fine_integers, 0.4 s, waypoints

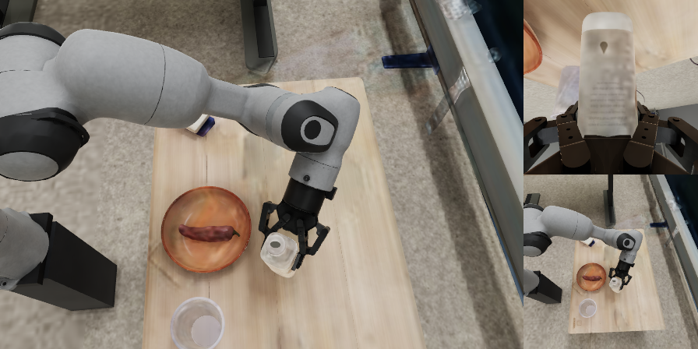R 606 -103 154, -40 -72 -57, 84 -53 8, 55. Camera 558 -309 931, 3 45 -89, 100 -8 -1
60626,-10325,15403,21265,11214,-10588,5474

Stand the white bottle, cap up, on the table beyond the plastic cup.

60191,-14615,14016,19812,11461,-12449,1538
